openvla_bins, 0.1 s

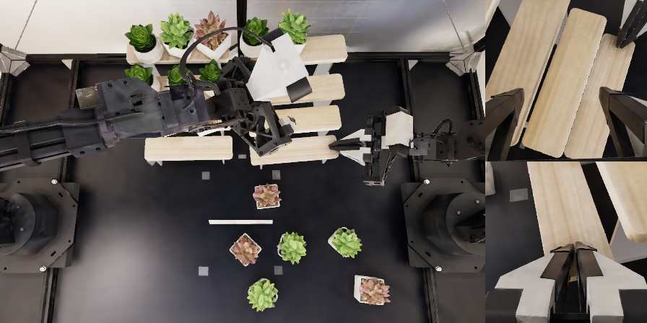R 205 -33 667, -86 -1 50, 13 -97 22, 0. L 70 -98 523, 61 -16 78, 42 89 -15, 57. Camera 713, 0 -21 -98

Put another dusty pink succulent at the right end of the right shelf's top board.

128 128 128 128 128 128 0 123 140 131 128 134 149 255
